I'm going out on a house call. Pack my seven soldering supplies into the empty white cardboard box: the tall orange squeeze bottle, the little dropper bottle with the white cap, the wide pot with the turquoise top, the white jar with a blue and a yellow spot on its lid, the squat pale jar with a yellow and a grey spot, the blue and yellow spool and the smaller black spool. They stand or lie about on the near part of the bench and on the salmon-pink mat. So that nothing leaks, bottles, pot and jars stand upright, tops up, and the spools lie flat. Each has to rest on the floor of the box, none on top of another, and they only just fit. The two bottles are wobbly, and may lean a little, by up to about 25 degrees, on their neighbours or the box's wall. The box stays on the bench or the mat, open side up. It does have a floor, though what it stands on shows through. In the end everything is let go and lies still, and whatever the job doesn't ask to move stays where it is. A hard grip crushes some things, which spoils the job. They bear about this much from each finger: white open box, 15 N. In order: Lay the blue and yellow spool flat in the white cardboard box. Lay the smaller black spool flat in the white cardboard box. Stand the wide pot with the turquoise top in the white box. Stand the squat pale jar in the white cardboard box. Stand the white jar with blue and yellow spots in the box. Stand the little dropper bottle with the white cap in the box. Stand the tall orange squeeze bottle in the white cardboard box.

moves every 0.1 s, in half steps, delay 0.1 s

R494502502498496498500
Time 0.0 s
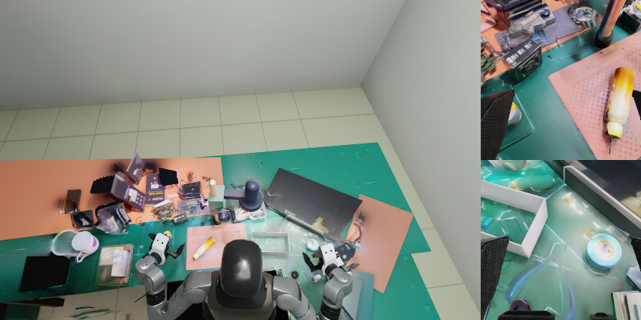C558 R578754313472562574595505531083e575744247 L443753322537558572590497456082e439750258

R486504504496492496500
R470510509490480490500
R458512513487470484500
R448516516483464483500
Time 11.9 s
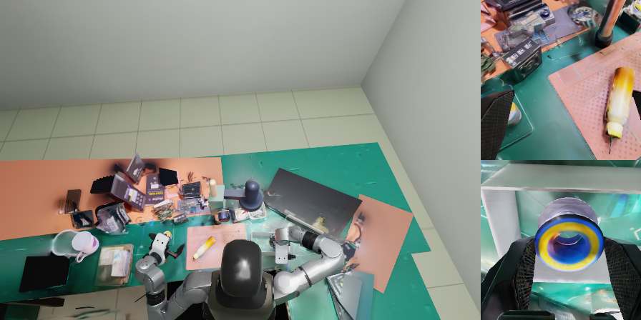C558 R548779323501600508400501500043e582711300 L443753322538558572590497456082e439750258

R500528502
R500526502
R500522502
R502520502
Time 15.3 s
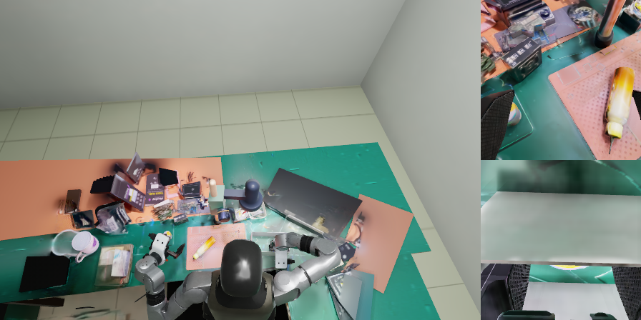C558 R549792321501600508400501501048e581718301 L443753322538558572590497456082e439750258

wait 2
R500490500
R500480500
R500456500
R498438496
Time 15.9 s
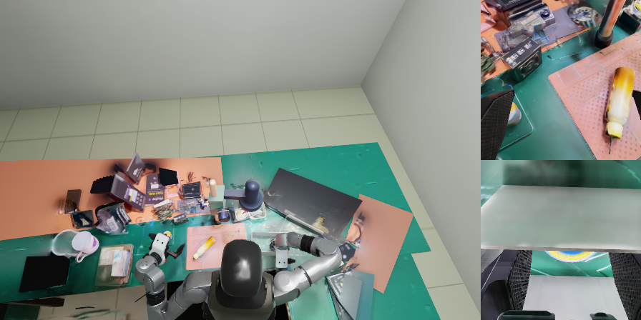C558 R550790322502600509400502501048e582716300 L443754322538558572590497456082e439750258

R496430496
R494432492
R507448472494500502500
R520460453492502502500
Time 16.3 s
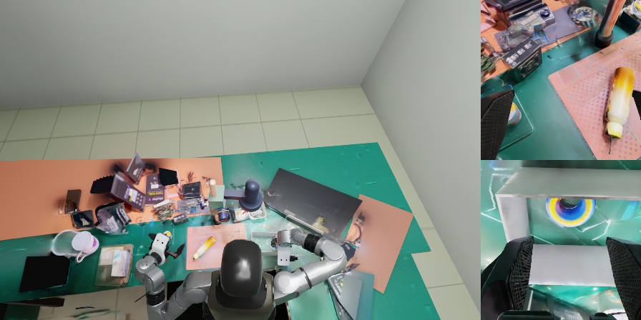C558 R551778322502600510400502502048e583710296 L443754322538558572590497456082e439750258

R536476431490502502500
R539482419490500502500
R543496411490500502500
R549506406490500502500
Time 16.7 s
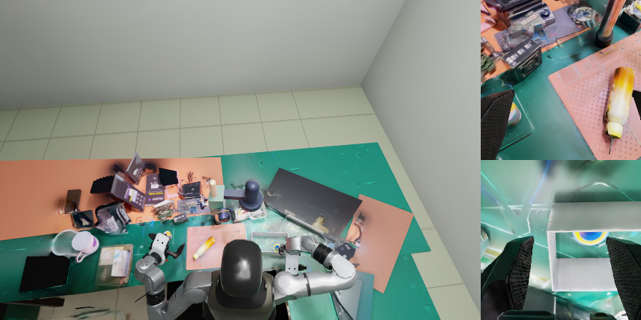C558 R558773311501600506400501506048e586706283 L443754322538558572590497456082e439750258

R541516419490498500505
R536520433490498500505
R520540453492496500500
R517558465492498500500
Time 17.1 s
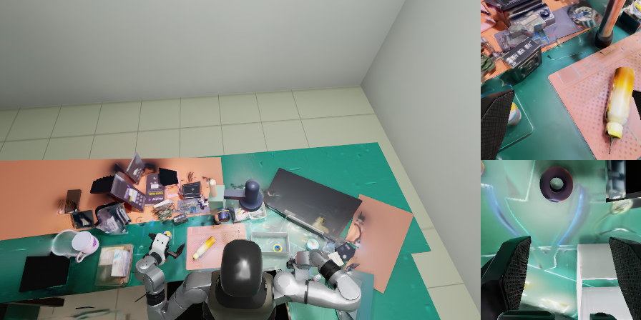C558 R565775298501600502400500507052e586704269 L443754322538558572590497456082e439750258

R509556478
R510544486
R508524490
R506512492
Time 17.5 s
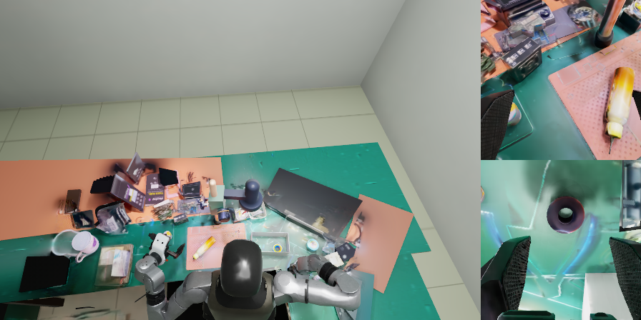C558 R566782295500600500400500506052e586705271 L443754322538558572590497456082e439750258

R502506494
R502504492
R502504492
R504504492
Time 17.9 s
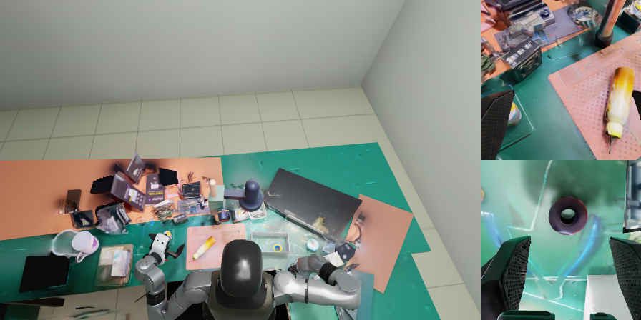C558 R567783295500600501400500506052e586705271 L443754322538558572590497456082e439750258

R502502494
hold
hold
hold
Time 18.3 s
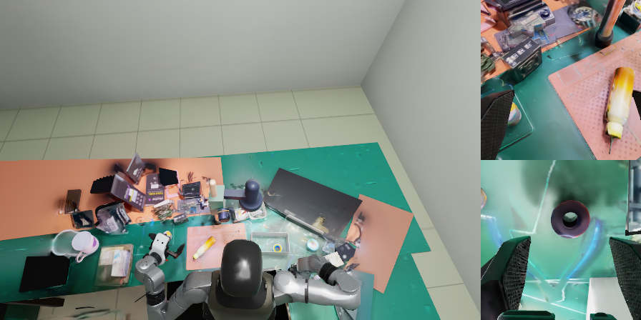C558 R567784294501600500400501506052e586705271 L443754322538558572590497456082e439750258

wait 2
R500508498
R498514498
R500518500
R500518502
R502516502
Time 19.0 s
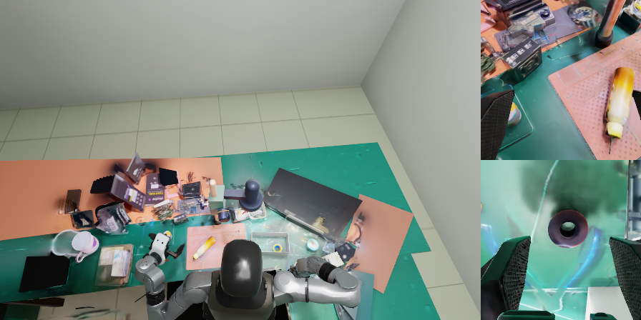C558 R566786293500600498400500506052e587706273 L443754322538558572590497456082e439750258

R502514504
R502512504
R502512504
R502510504
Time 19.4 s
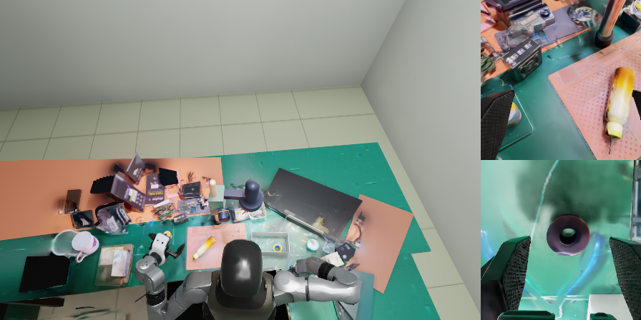C558 R566788293500600499400501506052e587707275 L443754322538558572590497456082e439750258

R502510504
R502510502
R502510502
R502510504
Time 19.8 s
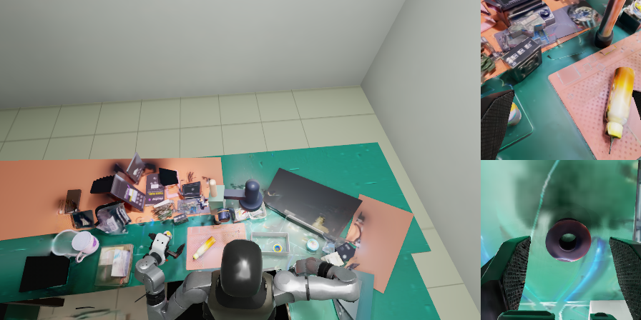C558 R566790293501600499400501506052e587708276 L443754322538558572590497456082e439750258

R502510504
R502510504
R502510502
R502510502
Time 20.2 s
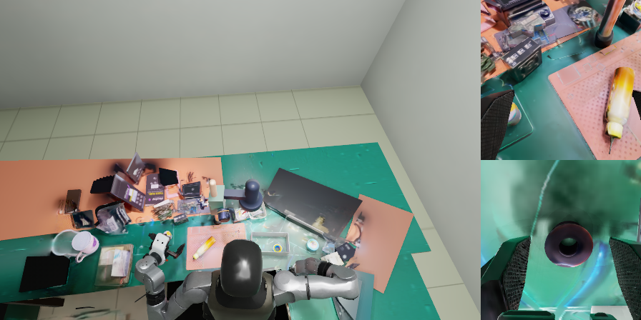C558 R566792293501600499400501506052e588709278 L443754322538558572590497456082e439750258

R502508504
R502504504
R502502504
R502502502502502500473
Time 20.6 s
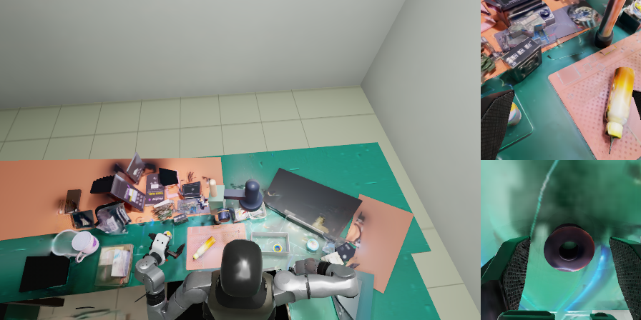C558 R566793293501600499400501506052e588709279 L443754322538558572590497456082e439750258

R502502502502502500473
R502500502502502500485
R502500502500500500494
R502500500500500500494
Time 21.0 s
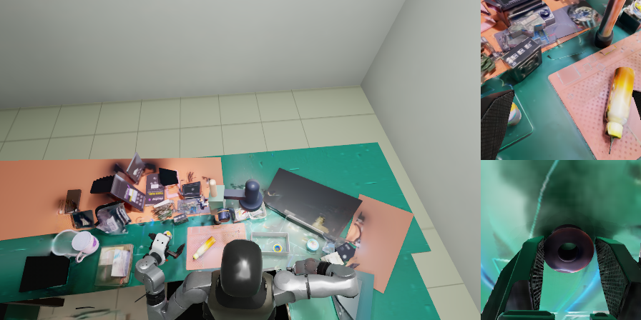C558 R566793293500600499400500506032e588710279 L443754322538558572590497456082e439750258

R502500502500500500494
R502500502500500498504
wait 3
R500490502
R500478502
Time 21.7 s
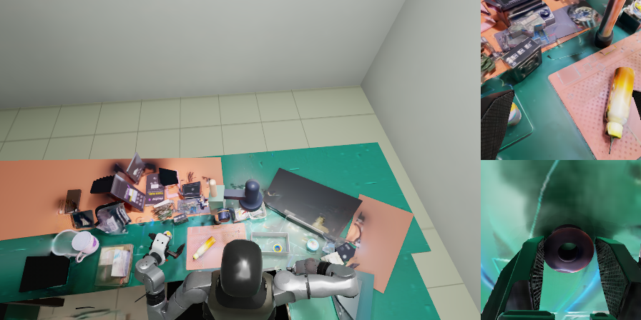C558 R567793293501600499400501506032e588709278 L443754322538558572590497456082e439750258

R496452498
R492434494
R480432507498496504500
R471440517496494506500
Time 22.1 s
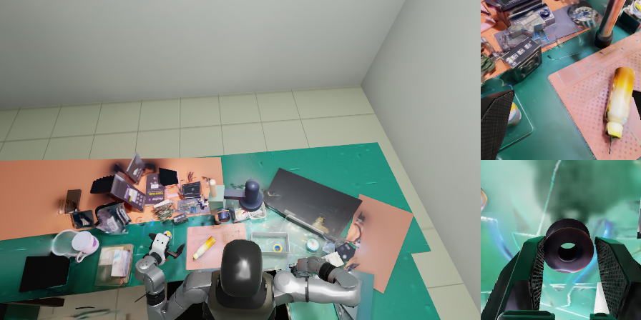C558 R568785295503600502400503508032e587706273 L443754322538558572590497456082e439750258

R457452537496494506500
R452456554496496504500
R443474576
R437486588498500502500
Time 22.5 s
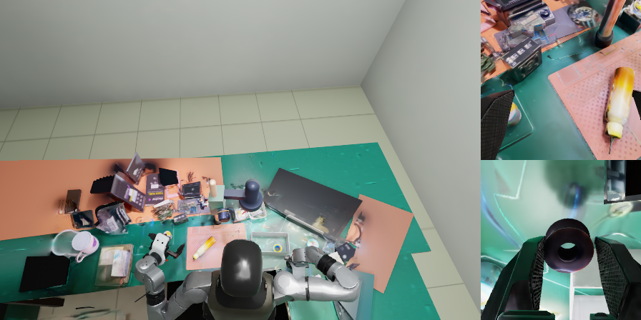C558 R561777302502600500400502503032e586706278 L443754322538558572590497456082e439750258

R435494600
R433492604502502502500
R441492600e461528585
R445492592e460530569
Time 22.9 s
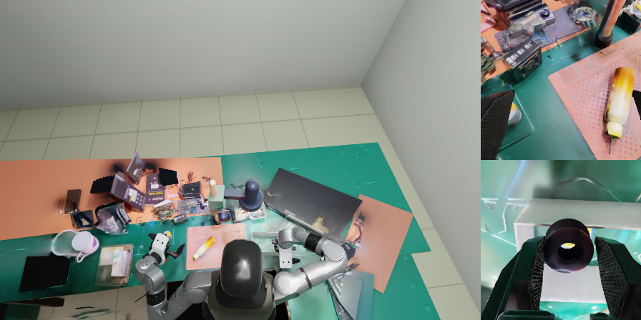C558 R550777318503600498400503499032e582710298 L443754322538558572590497456082e439750258

R460488571504504506500
R470484555506500506500
R483486529504500504500
R487486516504500504500
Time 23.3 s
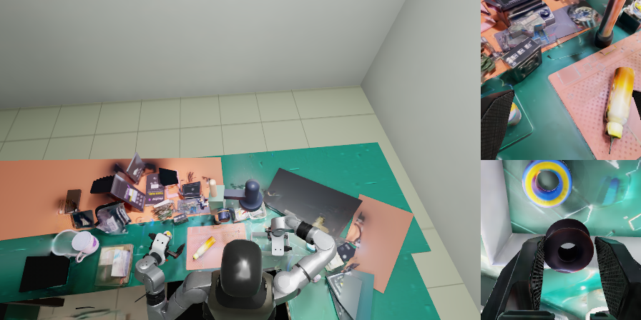C558 R545778328503600498400503501032e577714306 L443754322538558572590497456082e439750258

R488486510504500504500
R488488510504498506500
R488488510504498506500
R488488510504498506500
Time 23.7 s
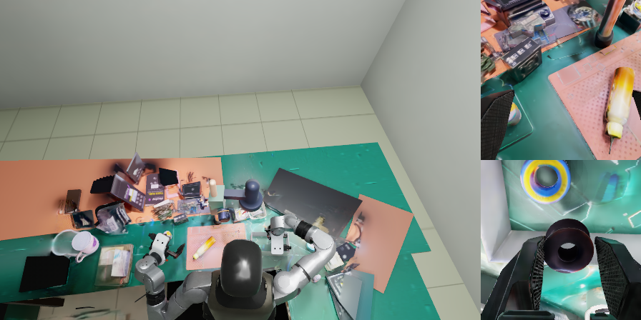C558 R545778329503600497400503501032e576714307 L443754322538558572590497456082e439750258

R490490506
R494494502
R496496502
hold
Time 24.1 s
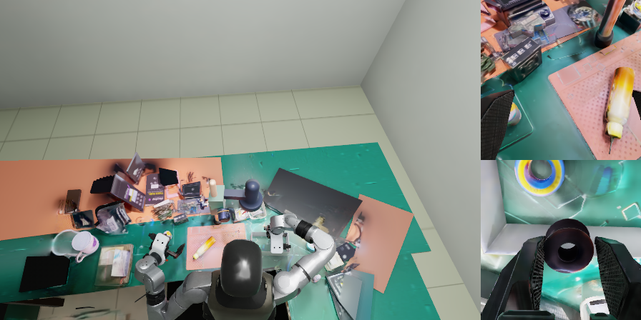C558 R543776330501600499400501501032e576713307 L443754322538558572590497456082e439750258

hold
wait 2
R498512496500504500500
R494522492500506500500
R494524492500506498500
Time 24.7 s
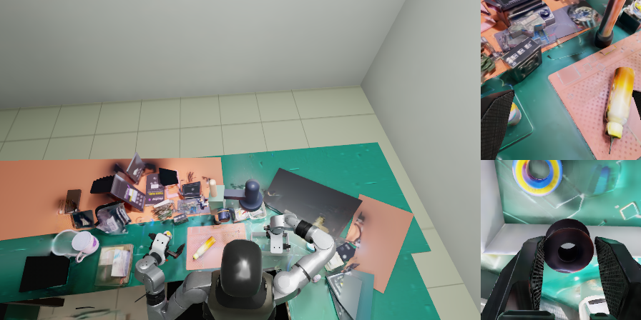C558 R543777330500600499400500502032e576714307 L443754322538558572590497456082e439750258

R498528496
R502532498
R504538498
R506536500
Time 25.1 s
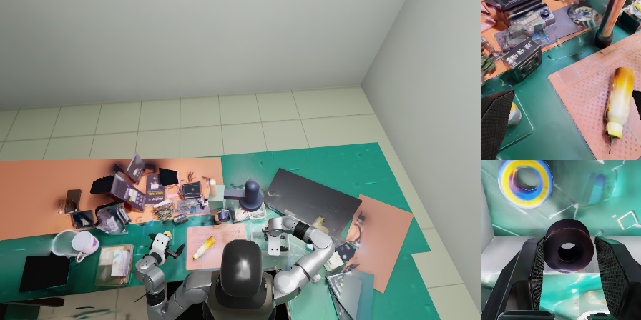C558 R542780329500600498400500503032e576716308 L443754322538558572590497456082e439750258

R506536500
R506536500
R506534500
R506532500
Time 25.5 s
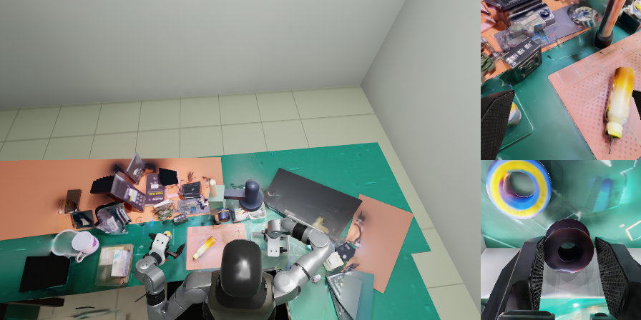C558 R542787329500600498400500503032e575719309 L443754322538558572590497456082e439750258

R506528500
R510522502
R516516501
R520514499
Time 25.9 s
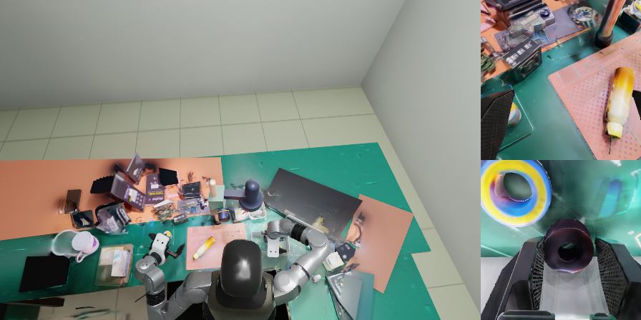C558 R542790329500600499400500504032e575721309 L443754322538558572590497456082e439750258

R520514497
R522512499
R520508497
R520506497
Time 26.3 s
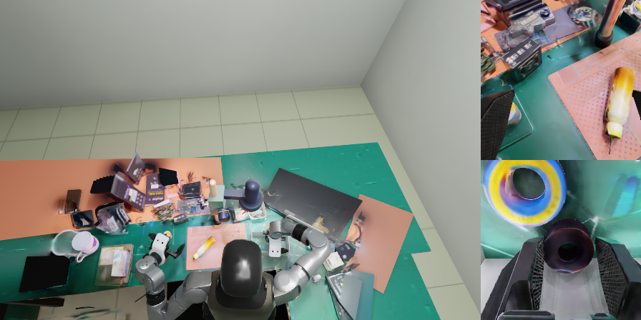C558 R544792330500600499400500504032e575722309 L443754322538558572590497456082e439750258

R518506497
R518506497
R518506495
R518506495
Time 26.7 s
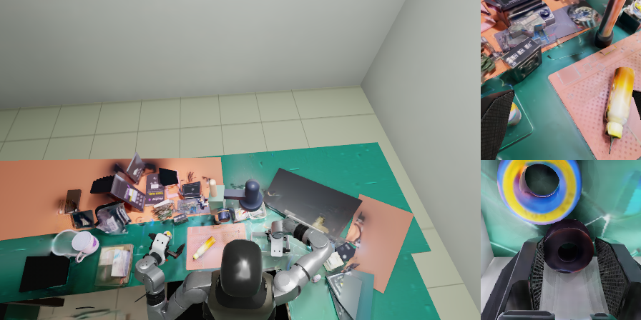C558 R546792330500600499400500504032e576721308 L443754322538558572590497456082e439750258

R518506495
R518506497
R518506497
R518506497
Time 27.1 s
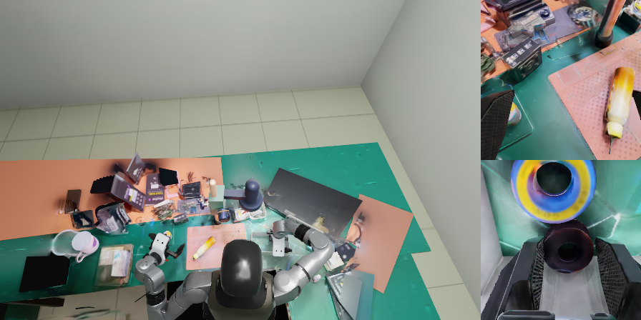C558 R548792330500600499400500504032e576721308 L443754322538558572590497456082e439750258

R518506497e508508492
R518506497e508508492
R510502500
R508500502
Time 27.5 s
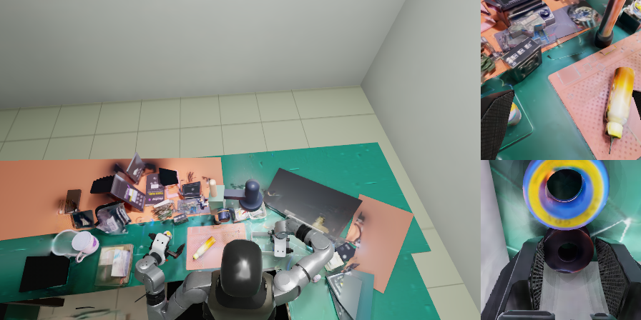C558 R549792330499600498400499504032e577722307 L443754322538558572590497456082e439750258

R508504498
R508504498
R508504498
R506502500
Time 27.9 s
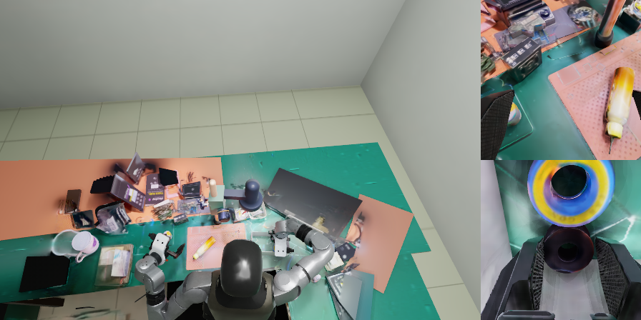C558 R550792330500600499400500504032e577722306 L443754322538558572590497456082e439750258

hold
hold
hold
R500500498500500500514
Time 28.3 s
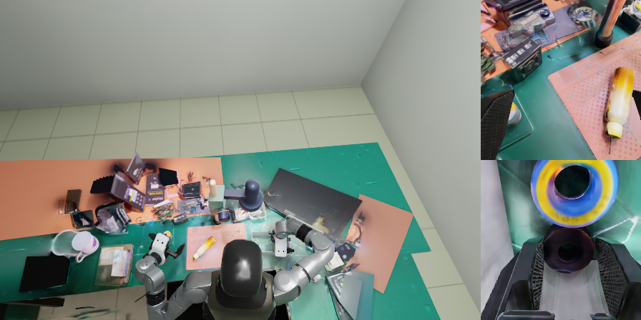C558 R550793330500600499400501503032e577722306 L443754322538558572590497456082e439750258

R500500498500500500506
hold
hold
hold
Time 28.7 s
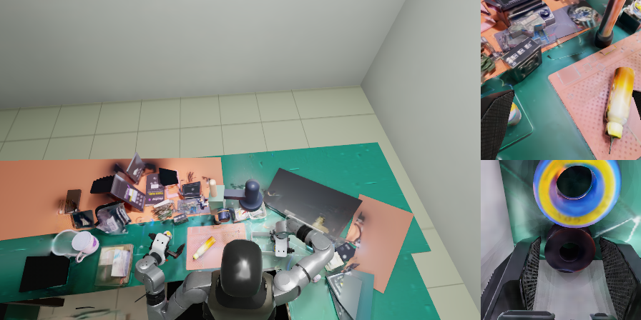C558 R551793330501600499400501504038e577722306 L443754322538558572590497456082e439750258

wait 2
R500490500
R500480500
R498454502
R496434500
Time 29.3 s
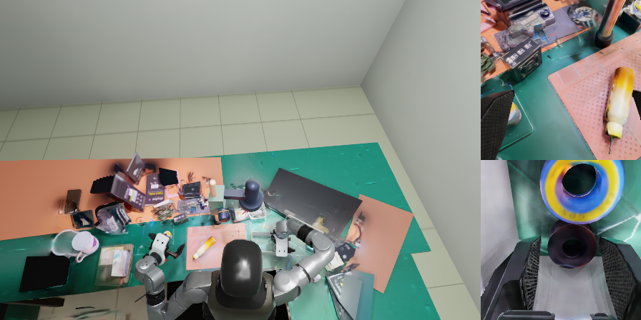C558 R551791330502600500400502503038e578720306 L443754322538558572590497456082e439750258

R494424498
R492426494
R512442492498504504500
R530460489498508504500
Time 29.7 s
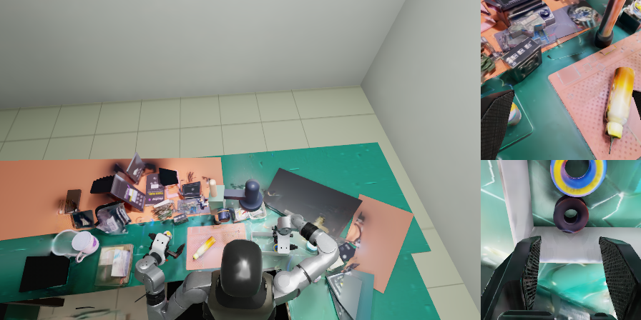C558 R552778331502600500400502504038e580714303 L443754322538558572590497456082e439750258

R560472486498514504511
R576476485498516504511
R598484487500522504515
R606494484500520502509
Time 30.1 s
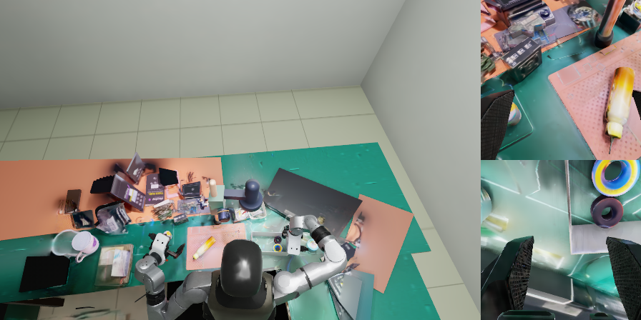C558 R562774328502600499401502512048e583711297 L443754322538558572590497456082e439750258

R602500487500518500511
R594500489500516500507
R578518491500516500509e508518490
R568536492500516500506e506526496
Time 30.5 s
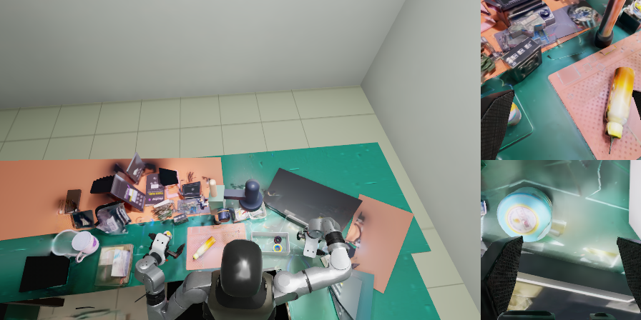C558 R579773325501600499403501524063e585710291 L443754322538558572590497456082e439750258

R544532501504512500505
R530516511506508500500
R516508507
R510504504
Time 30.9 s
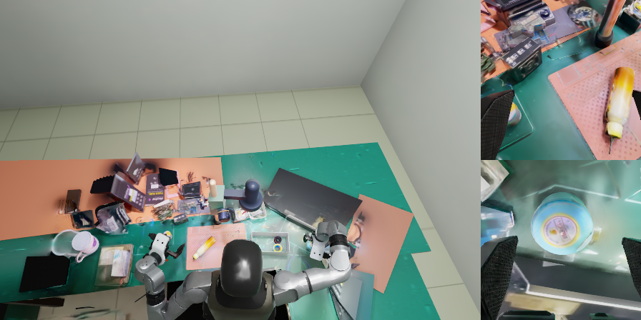C558 R588779324501600498405501531070e586714290 L443754322538558572590497456082e439750258

hold
hold
hold
R500508500500500500493
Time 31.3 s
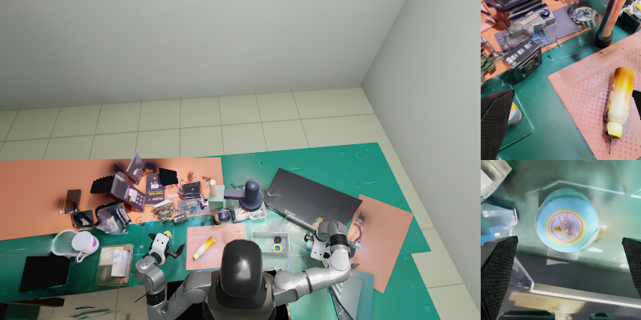C558 R589779324501600499405501532070e586714290 L443754322538558572590497456082e439750258

R500514500500500500493
R502518502
R500516504
R502516504
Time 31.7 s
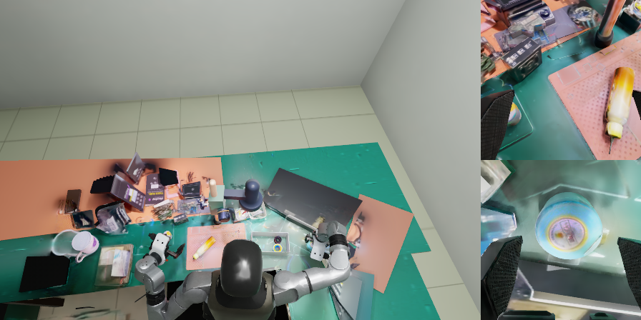C558 R589782324501600498405501532063e586715291 L443754322538558572590497456082e439750258

R504512504
R504512504
R502510502
R502510502
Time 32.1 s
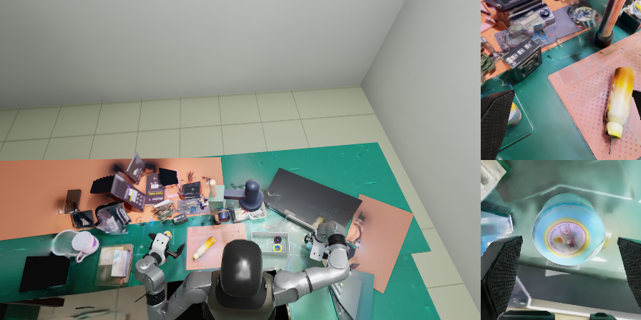C558 R589784324501600498405501532063e586716291 L443754322538558572590497456082e439750258

R502510502
R500510500
R502510500
R502510500
